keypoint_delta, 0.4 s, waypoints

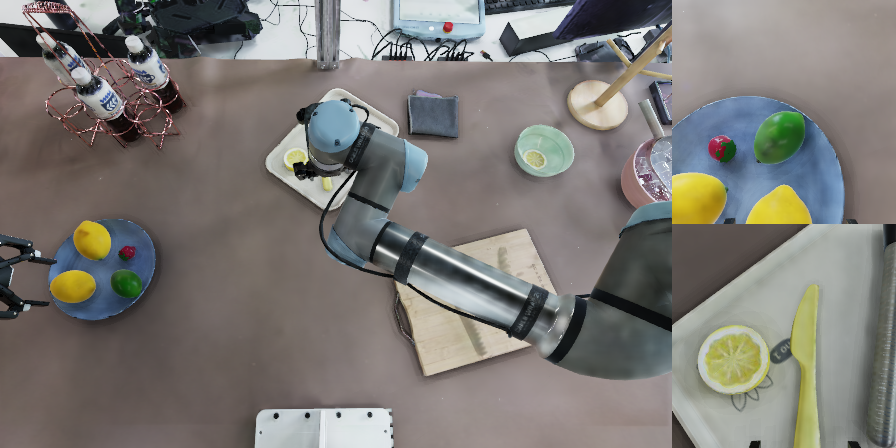R -16 770 409, -6 97 25, 97 0 23, 61. L -534 700 137, 47 88 4, 8 0 -100, 75. Camera 816, 1 94 35, 100 -1 0

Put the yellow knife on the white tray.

R505466496505500502496500499 L500500500501500496500500505
